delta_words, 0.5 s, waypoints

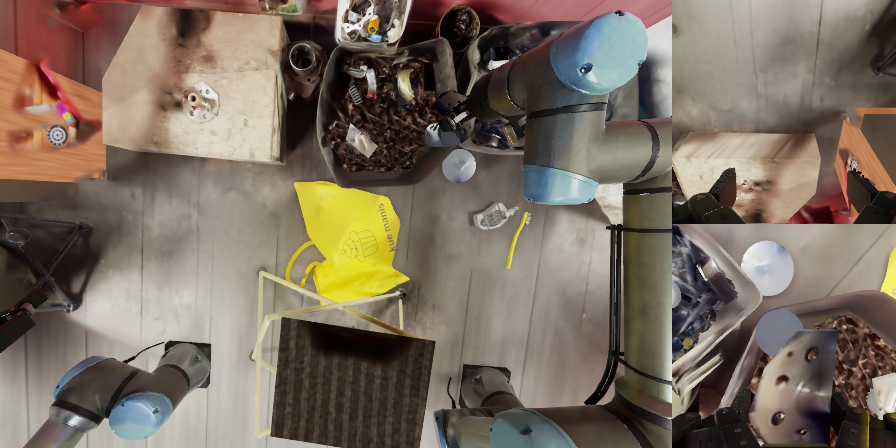R 239 615 179, -9 99 11, -81 -1 -59, 64. L -526 435 -150, 2 89 45, -100 -1 6, 88. Camera 862, -2 100 -9, 100 2 0

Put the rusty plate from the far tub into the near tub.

R left 78 down 96 near 24 tipaway 1 cw 28 close 40
